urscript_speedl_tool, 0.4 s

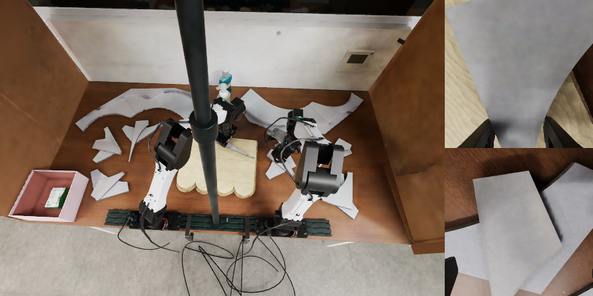R 270 859 444, 0 100 1, 71 -1 71, 95. L 8 850 501, 1 100 2, 61 -2 79, 37. Camera 916, 0 87 48, 100 1 0

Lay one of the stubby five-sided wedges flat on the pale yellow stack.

speedl(in_tool([0.001, 0.001, 0.068, -0.01, 0.00, -0.01]), a=5) # right
rq_move(0) # right
speedl(in_tool([0.000, 0.007, 0.019, 0.00, -0.01, 0.00]), a=5) # left
rq_move(255) # left
